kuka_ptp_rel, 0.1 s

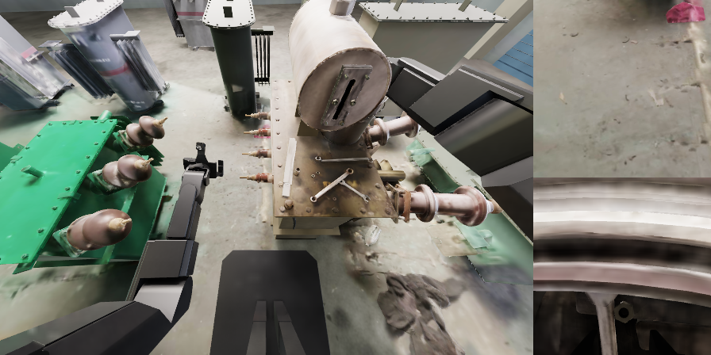R joints -69 27 64 -37 -72 -1 63, 788 -311 118, 36 11 -93, 9 -99 -9, 24. L joints 5 -8 0 85 -1 1 -34, 601 278 -26, 83 12 -55, 3 -99 -16, 99. Torso joints 40. Base. Camera 219 26 497, 51 0 -86, 0 -100 1

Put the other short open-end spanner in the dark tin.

R: PTP_REL {A1 -0.91, A2 0.02, A3 0.00, A4 -0.06, A5 0.00, A6 0.04, A7 1.04}
R: GRIP(25.1)
